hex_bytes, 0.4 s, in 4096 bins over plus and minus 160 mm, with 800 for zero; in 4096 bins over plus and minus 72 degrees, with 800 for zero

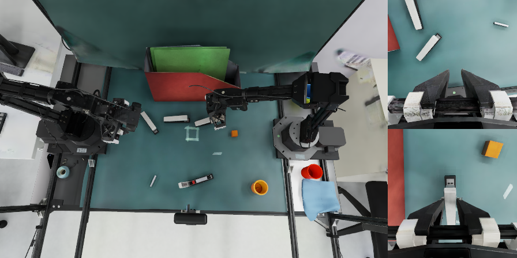R 98 900 337, 3 100 1, 26 0 -97, 20. L -235 772 244, 24 97 -4, -16 0 -99, 20. Camera 975, 1 95 30, 100 -1 0

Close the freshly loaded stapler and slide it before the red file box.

86579990C8077F9908FFF800800800800800800B5D
